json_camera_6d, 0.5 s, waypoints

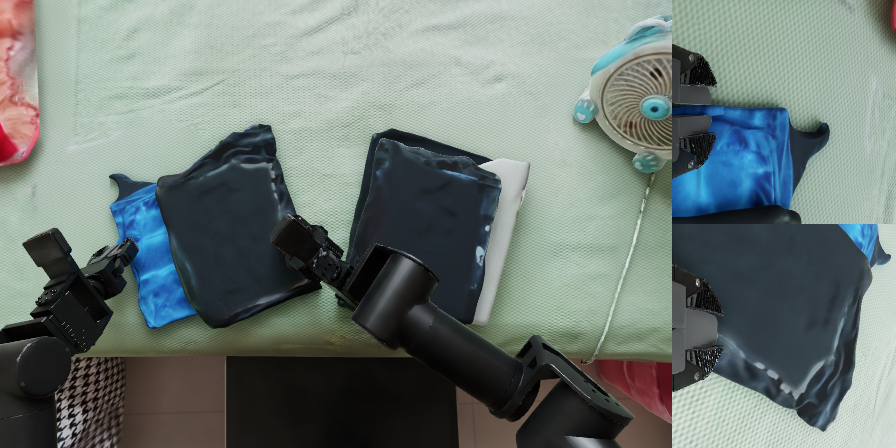R -103 9 845, -51 -35 79, 65 -76 8, 0. L -441 48 852, -15 -41 90, 93 -36 -1, 9. Camera 871, -1 -11 -99
{"right": {"position": [-0.103, 0.009, 0.845], "rotation": [-0.570, -0.548, -0.612, 0.648, -0.758, 0.076], "gripper": 0.000}, "left": {"position": [-0.441, 0.048, 0.852], "rotation": [-0.327, -0.839, -0.435, 0.933, -0.361, -0.005], "gripper": 0.009}}

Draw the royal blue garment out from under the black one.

{"right": {"position": [-0.099, 0.010, 0.848], "rotation": [-0.575, -0.550, -0.606, 0.649, -0.758, 0.071], "gripper": 0.000}, "left": {"position": [-0.466, 0.047, 0.848], "rotation": [-0.324, -0.832, -0.451, 0.927, -0.374, 0.024], "gripper": 0.000}}
